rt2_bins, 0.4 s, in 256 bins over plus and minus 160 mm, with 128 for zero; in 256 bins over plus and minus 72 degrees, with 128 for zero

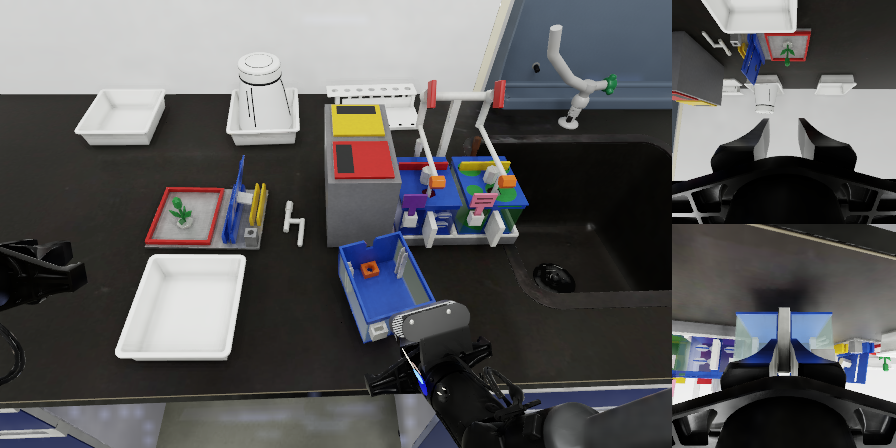R 241 -123 82, 77 20 -60, -28 96 -4, 10. L 254 285 271, 84 -7 -54, 7 100 -3, 29. Camera 2 -3 604, 66 -3 -75, -2 -100 3

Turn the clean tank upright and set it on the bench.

0 126 128 121 130 135 126 255 128 128 128 128 128 128 169
